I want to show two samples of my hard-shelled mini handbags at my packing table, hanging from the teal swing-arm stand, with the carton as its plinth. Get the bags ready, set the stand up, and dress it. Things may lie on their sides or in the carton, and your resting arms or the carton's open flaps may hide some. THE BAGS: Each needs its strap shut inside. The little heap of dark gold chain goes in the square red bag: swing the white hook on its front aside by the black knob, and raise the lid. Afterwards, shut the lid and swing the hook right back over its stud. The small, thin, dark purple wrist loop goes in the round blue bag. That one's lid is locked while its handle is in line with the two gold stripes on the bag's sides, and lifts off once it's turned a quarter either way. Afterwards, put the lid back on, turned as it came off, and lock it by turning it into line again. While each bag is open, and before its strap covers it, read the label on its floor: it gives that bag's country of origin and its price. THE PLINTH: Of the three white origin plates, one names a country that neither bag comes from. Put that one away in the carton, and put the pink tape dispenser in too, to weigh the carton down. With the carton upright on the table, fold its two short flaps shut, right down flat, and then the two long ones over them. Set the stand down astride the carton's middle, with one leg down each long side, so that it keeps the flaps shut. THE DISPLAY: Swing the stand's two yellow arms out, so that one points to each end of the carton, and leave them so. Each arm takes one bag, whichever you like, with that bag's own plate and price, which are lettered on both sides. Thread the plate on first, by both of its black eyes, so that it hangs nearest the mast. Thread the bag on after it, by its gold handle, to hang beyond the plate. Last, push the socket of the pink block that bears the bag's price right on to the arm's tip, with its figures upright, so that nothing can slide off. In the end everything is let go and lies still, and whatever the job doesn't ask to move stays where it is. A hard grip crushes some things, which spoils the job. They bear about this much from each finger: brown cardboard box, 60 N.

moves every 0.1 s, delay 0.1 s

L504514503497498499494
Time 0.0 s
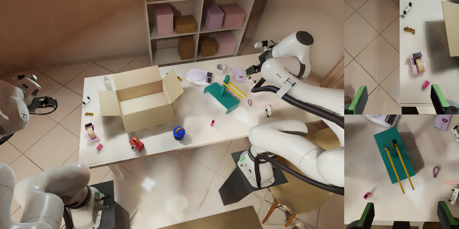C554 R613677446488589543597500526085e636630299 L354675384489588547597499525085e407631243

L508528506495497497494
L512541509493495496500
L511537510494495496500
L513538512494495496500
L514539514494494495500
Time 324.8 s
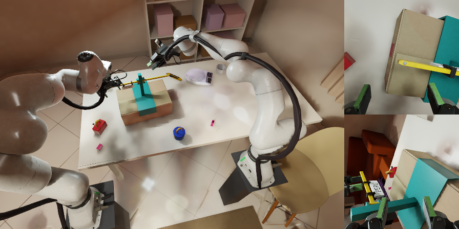C554 R464705494420550466533583544050e590651424 L413708438505596527582480554078e391604312

L476508479491492490495
L473513478490491490491
L472516477488489489491
L479513481490491491493
L476518482489491490500
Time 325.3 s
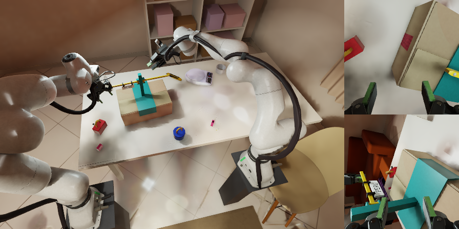C554 R464705494420550466533583544050e590651424 L403713431516597516571477567064e388604311

L476523482487490489500
L480522486489491491500
L477527487487490491500
L476530486486490491500
L480525489487492492500
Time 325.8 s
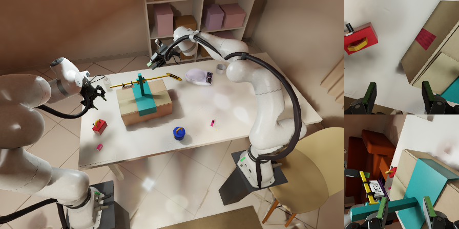C554 R464705494420550466533583544050e590651424 L395721425527596506558479578064e387605314

L477527490486491492500
L475528491485490491500
L479524494487492493500
L477526493486491493500
L477526493485491493500
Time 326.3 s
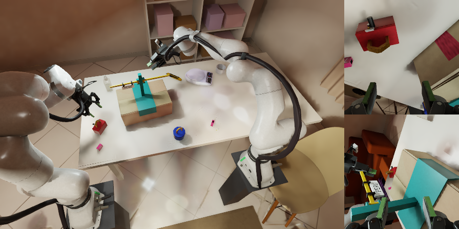C554 R464705494420550466533583544050e590651424 L388731419537593495546486588064e385607323

L479525494486492493500
L483525496488494495500
L488523499491496497500
L493520500494498498500
L496516501495499499500
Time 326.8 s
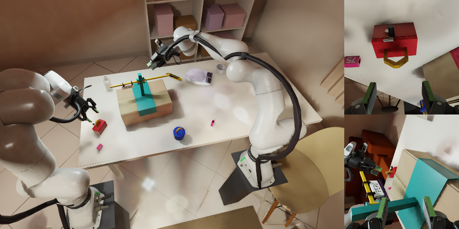C554 R464705494420550466533583544050e590651424 L382740415545588486537496593064e383610332

L496513500496499499500
L495511500497499499500
L495510500497499499500
L494510500497499499500
L494510501497499499500
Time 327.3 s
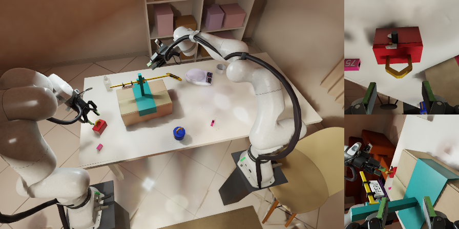C554 R464705494420550466533583544050e590651424 L382744414546587484536498593064e383612337

L495507501
L495505502
L496502502
L496501502
L496500502
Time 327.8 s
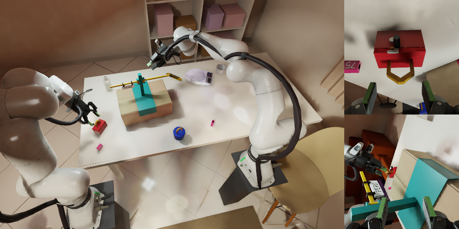C554 R464705494420550466533583544050e590651424 L382747414547587483535499594064e383613338

L496500502
L496500502
L497501501
L498501500
hold
hold
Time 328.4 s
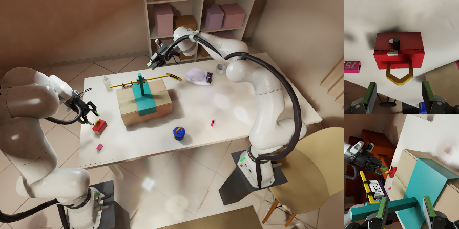C554 R464705494420550466533583544050e590651424 L381747415548586483535500594064e383613340

hold
hold
hold
hold
hold
hold
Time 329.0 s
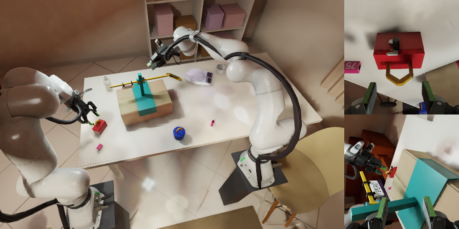C554 R464705494420550466533583544050e590651424 L381747415548586482535500594064e383614340

hold
L502507499
L504514498
L505518498
L505518499
L505518501
L505517502
L505516503
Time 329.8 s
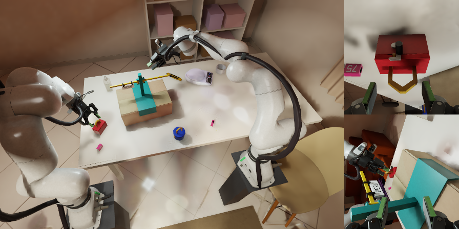C554 R464705494420550466533583544050e590651424 L382751413547586480537502593064e383615342

L506516503503498500500
L506515503503498500500
L507515503502498500500
L506512503502498500500
L505510504502498500500
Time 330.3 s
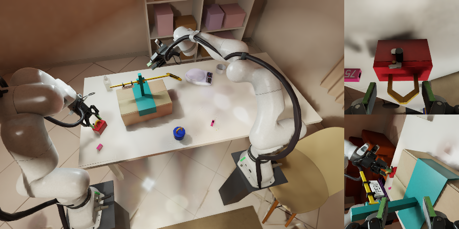C554 R464705494420550466533583544050e590651424 L382754413547586479537502593064e383616344

L505507504503498500500
L504506505503498500500
L504505505503498500500
L505505504503498500500
L504505502
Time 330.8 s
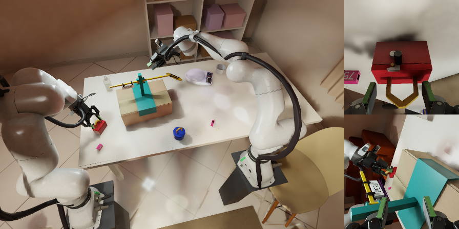C554 R464705494420550466533583544050e590651424 L383755413546586480537502593064e384616345

L502503500
L500502500
hold
hold
hold
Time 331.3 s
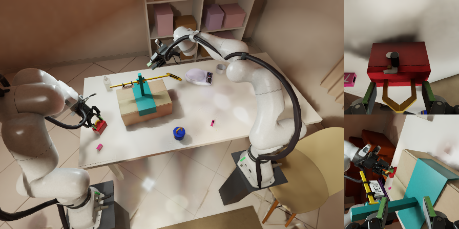C554 R464705494420550466533583544050e590651424 L384757414547587482536500593064e384616345

hold
hold
hold
hold
L500499500500500500460
L500499500500500500460
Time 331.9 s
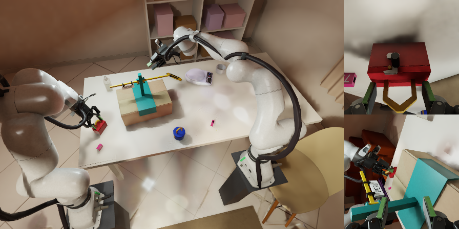C554 R464705494420550466533583544050e590651424 L383757414547587482535500594062e383616345

L500499500500500500460
L500499500500500500460
L500499500500500500460
L500499500500500500460
L500499500500500500460
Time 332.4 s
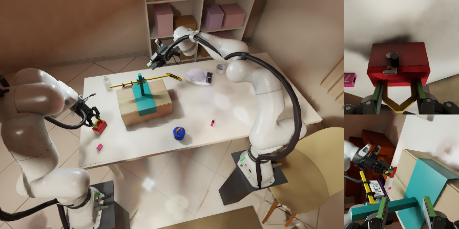C554 R464705494420550466533583544050e590651424 L383757414547587482535500594045e383616345

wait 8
L501481501500499500490
L501463502
L506447512500492501490
L509437518498485502490
L512436524498480503490
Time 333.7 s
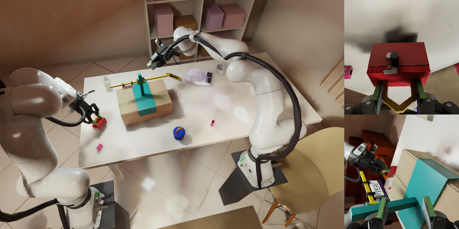C554 R464705494420550466533583544050e590651424 L385749417548587486532497595045e384614341

L515439527497477503490
L516443528496476502490
L517446530496475501490
L518448532497474500490
L519448534497473499490
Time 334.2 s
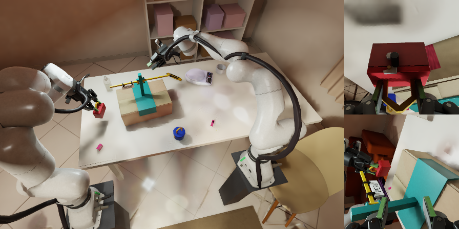C554 R464705494420550466533583544050e590651424 L389727429548588500505497600045e385609329

L520448536498473498490
L520449538498472498490
L520464530499479498490
L519479521499486499490
L516492513498491499490
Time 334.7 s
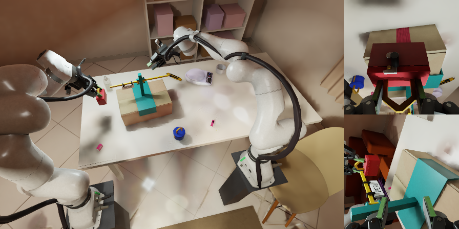C554 R464705494420550466533583544050e590651424 L396709441548587513476498597045e386607323

L513498510498494500490
L511499509498495500490
L511499510499496500490
L511499510499496500490
L511500510499496500490
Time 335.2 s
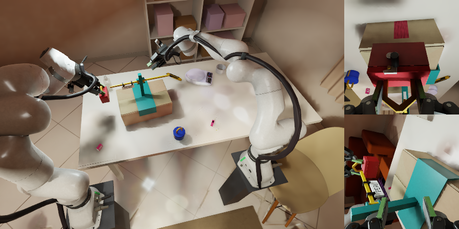C554 R464705494420550466533583544050e590651424 L400707443548586514473499596045e386606323

L509501509499496500490
L506501508499496500490
L504502507499497500490
L503502507499497500490
L503502507499497500490
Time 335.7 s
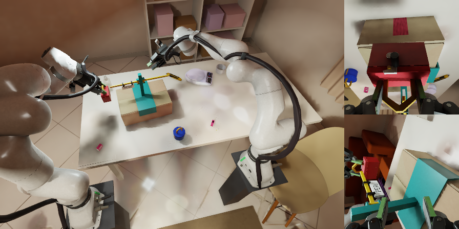C554 R464705494420550466533583544050e590651424 L401706444548586515472499596045e387607323

L502502507499497500490
L502502506
L502503505
L501503504
L500502502
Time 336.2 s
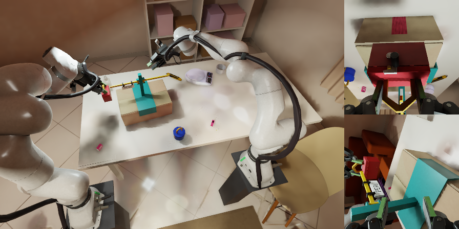C554 R464705494420550466533583544050e590651424 L402707445548586516469500595045e387607324

hold
hold
L499499499
L499499499
L499499499
L499499499
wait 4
L507499500499501501490
L514498501499501503490
L520498504499500503490
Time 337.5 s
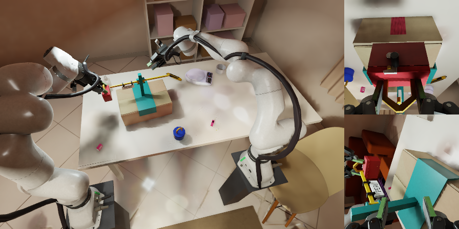C554 R464705494420550466533583544050e590651424 L403707446548586516469500595045e387607325

L523500505499500503490
L523501507499500503490
L522503508499500503490
L521504509499500503490
L520505510499500503490
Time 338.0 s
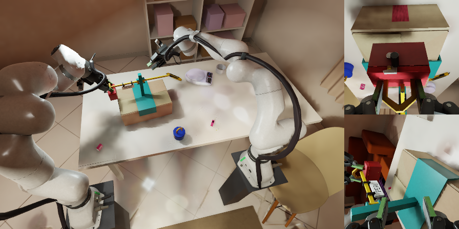C554 R464705494420550466533583544050e590651424 L412705447548587515469500595045e389607325

L514506509499500503490
L512505508500500503490
L509505507500500503490
L508505506
L507506506
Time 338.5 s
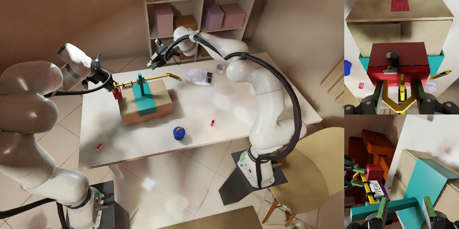C554 R464705494420550466533583544050e590651424 L418706449547587515469500595045e390608327

L506509506
L504509505
L501511504
L500512503
L499510503
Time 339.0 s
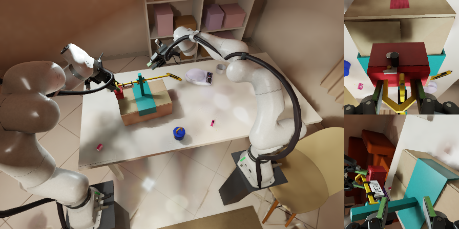C554 R464705494420550466533583544050e590651424 L420707450547587515469500595045e391608328

L499508502
L500506502
L500504502
L500504502
L500504502
L500504502
